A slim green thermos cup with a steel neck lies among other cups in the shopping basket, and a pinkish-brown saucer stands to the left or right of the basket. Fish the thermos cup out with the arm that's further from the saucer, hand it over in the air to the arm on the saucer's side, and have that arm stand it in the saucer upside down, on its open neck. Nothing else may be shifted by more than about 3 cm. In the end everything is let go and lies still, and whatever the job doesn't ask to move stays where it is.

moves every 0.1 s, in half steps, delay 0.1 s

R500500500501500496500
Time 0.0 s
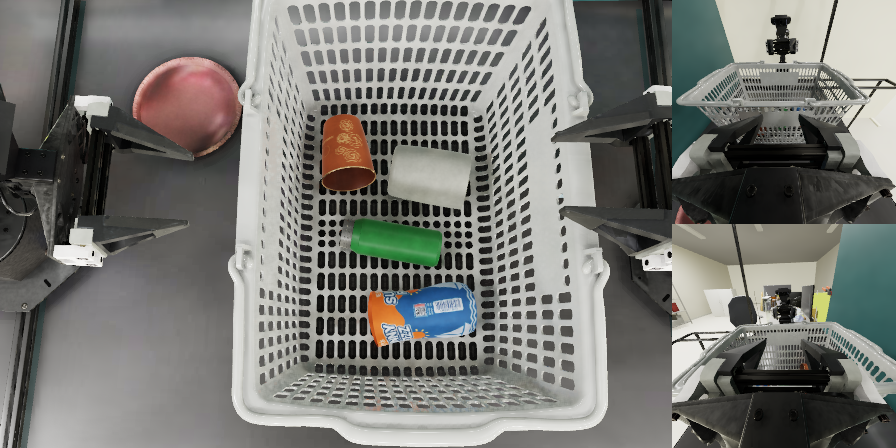C576 R545617290401489503503503600061 L462632291599516497497499400061

R500500502500500492500
R498496500499500484500
R496486501498500479500
R493482503500500471500
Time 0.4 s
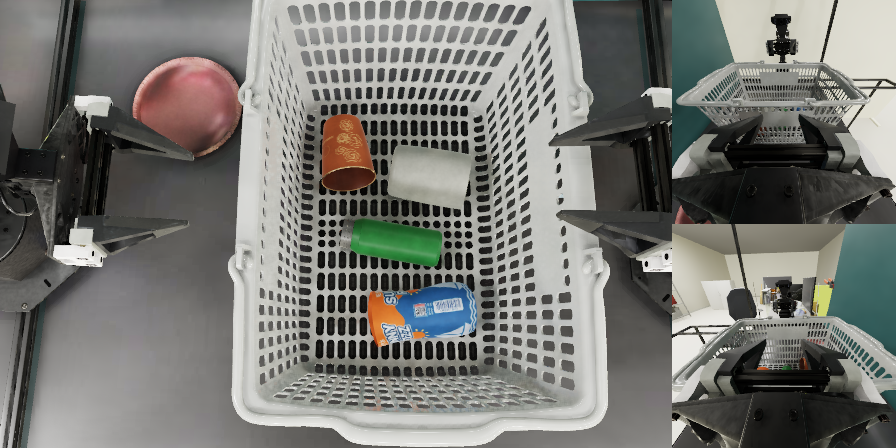C576 R545619290400498503503502600061 L462632291599516497497499400061

R494480501500500463500
R490480500499500459500
R486484499499498457500
R482484498500498455500
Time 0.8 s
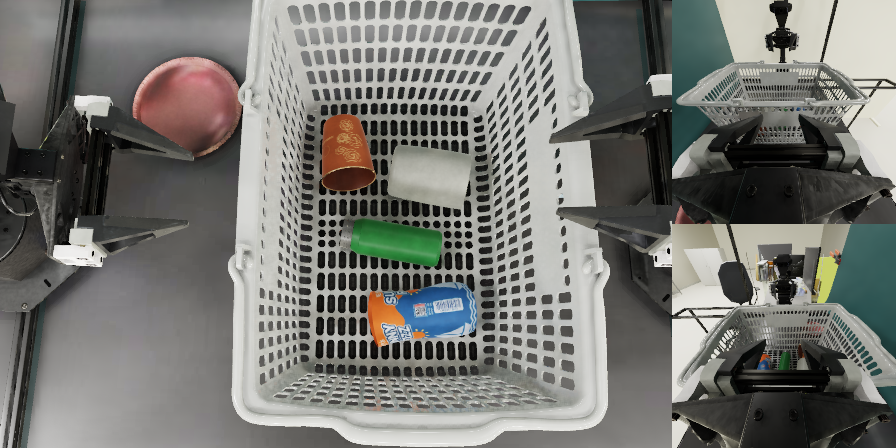C576 R544618290402521503503501600061 L462632291599516497497499400061

R482486500498500454500
R479488504500500455500
R479488504499502457500
R479488504499502457500
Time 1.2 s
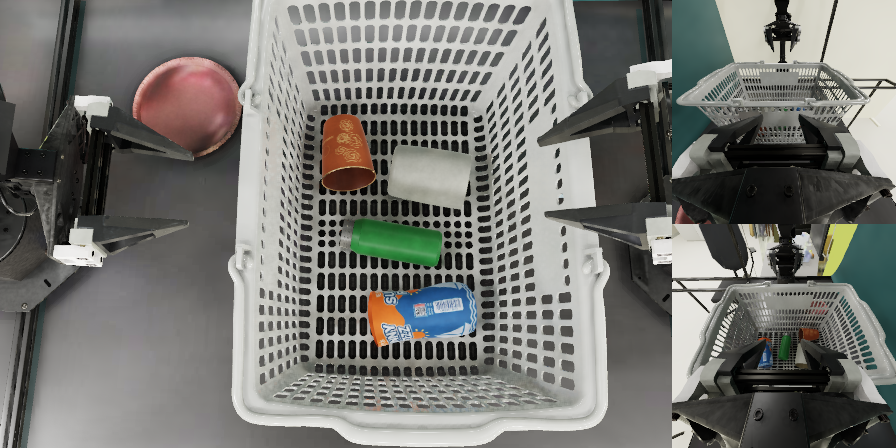C576 R541619289413549501502500600061 L462632291599516497497499400061

R479486504499502457500
R485484501498500473500
R487484501499500477500
R485486501499500475500
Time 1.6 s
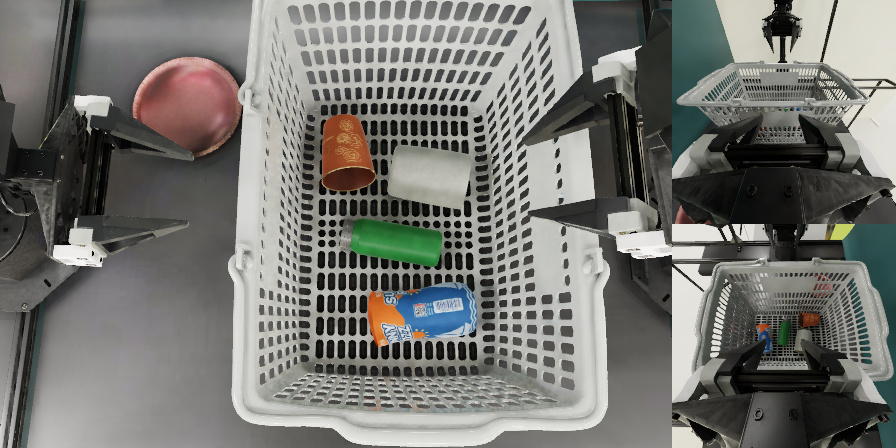C576 R538619289428569501502500600061 L462632291599516497497499400061

R487484503501502476500
R487486501501500476500
R487484501499500475500
R490482500499500484500
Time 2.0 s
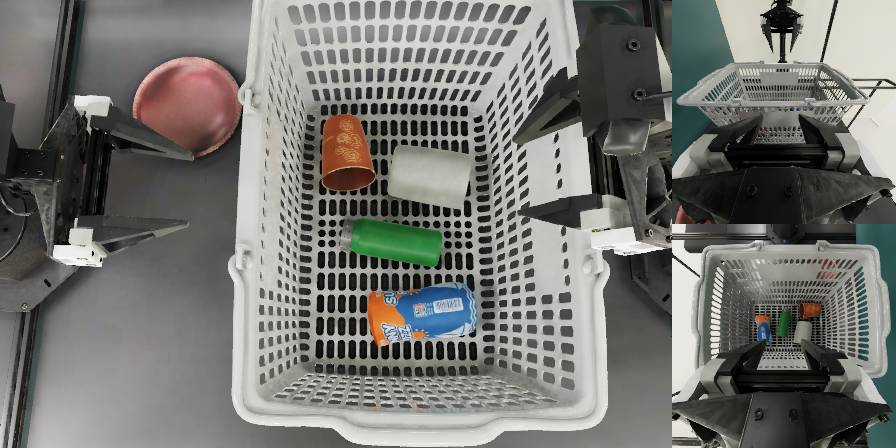C576 R536620290441581502502499600061 L462632291599516497497499400061

R492482500500500490500
R496482501
R498484500
R498484500
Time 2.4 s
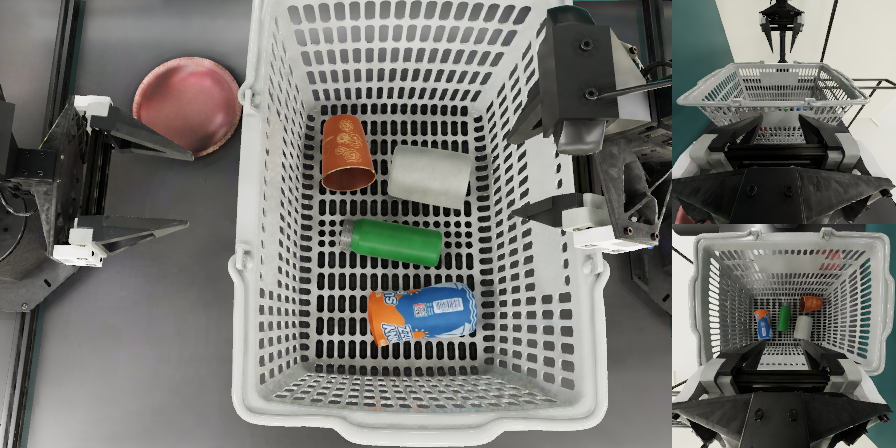C576 R535620290449586501502499600061 L462632291599516497497499400061

R498484500
R498482500
R500484500
R500484500
R500484500
R500484500
R500484498
R500484500
R500484500
R498484500
R500484500
R498484500
R498482500
R498482500
R500484500
R500484498
R498484500
R500486500
R500484500
R500484500
R500486500
R498486498
R494494499500502502500
R486500499
R472518498498504498500
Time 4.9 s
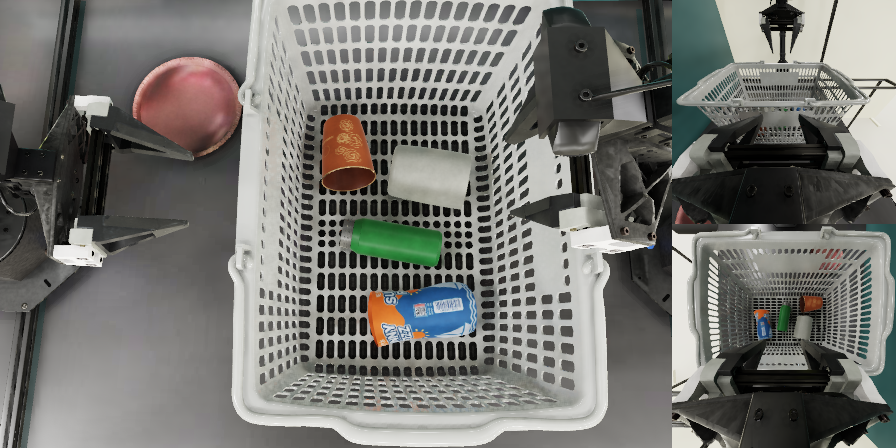C576 R534620290449586502502499600061 L462632291599516497497499400061

R457534499497506493500
R453548500496508489500
R451550500498508489500
R453546500498508491500
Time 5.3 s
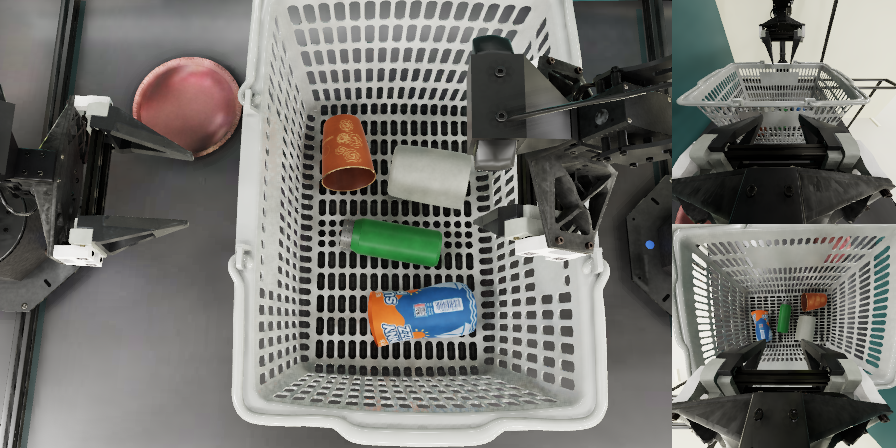C576 R528630290456590502505500600061 L462632291599516497497499400061

R457546499499508494500
R461550502499508494500
R463550500499506494500
R471556500498506491500
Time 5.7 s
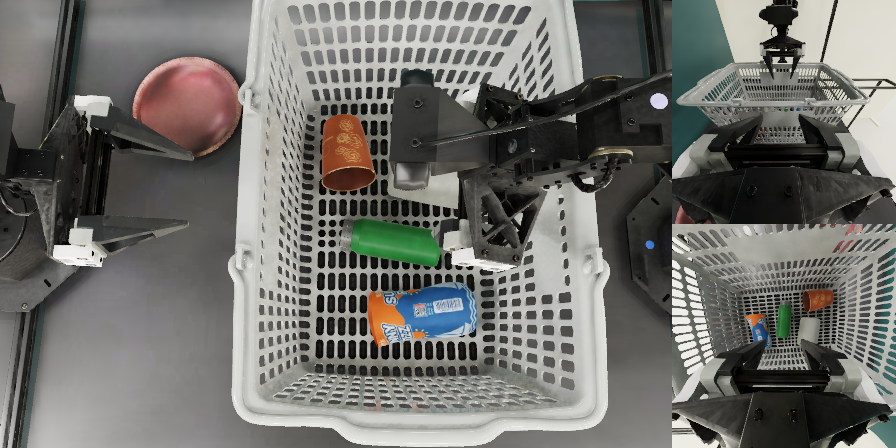C576 R521641290464593503509500600061 L462632291599516497497499400061

R477560503498508491500
R481560504499508494500
R483564504499508494500
R487562505500508492500
